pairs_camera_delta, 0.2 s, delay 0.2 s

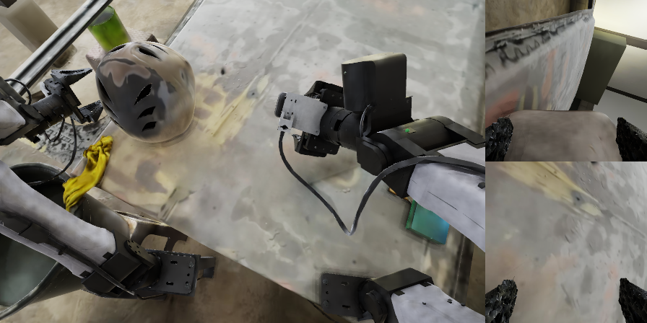R 125 -91 482, -28 -30 91, 24 -94 -24, 82. L -378 -194 615, 56 -64 53, -8 -67 -73, 83. Camera 552, -6 -37 -93

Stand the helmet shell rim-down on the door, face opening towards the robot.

R: position x=-55 y=-39 z=+0 rotation rx=+13.2 ry=-4.9 rz=-9.3 grip=+1 | L: position x=+0 y=+0 z=+0 rotation rx=+0.1 ry=+0.0 rz=+0.1 grip=-1
